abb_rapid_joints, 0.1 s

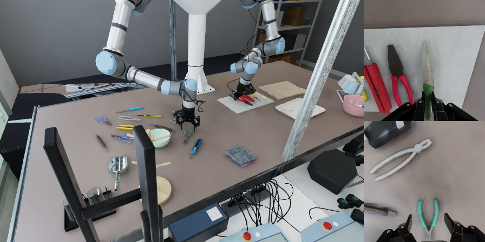R joints 49 -67 85 -76 121 -91, 549 -368 28, 0 0 -100, 62 78 0, 77. L joints -33 -128 -88 -84 -130 -59, 374 150 38, -34 1 -94, -2 -100 0, 16. Camera 1445 -870 789, -74 38 -56, 45 89 0
T_ROB_R: MoveAbsJ [48.5,-67.5,84.7,-76.1,121.1,-90.6], vmax, fine, tool0;
T_ROB_R: g_MoveTo 76.6;
T_ROB_L: MoveAbsJ [-33.4,-127.9,-87.9,-83.7,-130.1,-59.1], vmax, fine, tool0;
T_ROB_L: g_MoveTo 16.1;

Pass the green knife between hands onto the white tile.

T_ROB_R: MoveAbsJ [47.7,-67.0,82.6,-74.1,120.7,-90.0], vmax, fine, tool0;
T_ROB_R: g_MoveTo 76.2;
T_ROB_L: MoveAbsJ [-32.9,-128.3,-86.0,-85.3,-129.7,-58.8], vmax, fine, tool0;
T_ROB_L: g_MoveTo 0.0;
